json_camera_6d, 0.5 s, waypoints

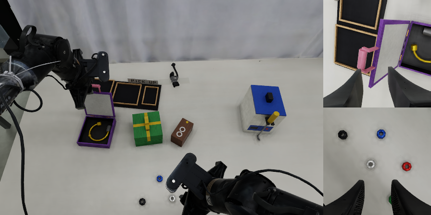R 64 204 504, -29 32 90, 63 -64 44, 29. L -216 -61 625, 1 22 97, 14 96 -22, 24. Camera 655, 0 -56 -83
{"right": {"position": [0.064, 0.204, 0.504], "rotation": [-0.719, -0.694, 0.014, 0.630, -0.643, 0.436], "gripper": 0.029}, "left": {"position": [-0.216, -0.061, 0.625], "rotation": [0.990, -0.137, 0.024, 0.139, 0.965, -0.224], "gripper": 0.024}}

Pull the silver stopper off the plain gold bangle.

{"right": {"position": [0.064, 0.203, 0.504], "rotation": [-0.720, -0.694, 0.013, 0.629, -0.645, 0.433], "gripper": 0.028}, "left": {"position": [-0.237, 0.018, 0.656], "rotation": [0.577, -0.745, 0.335, 0.817, 0.532, -0.225], "gripper": 0.015}}
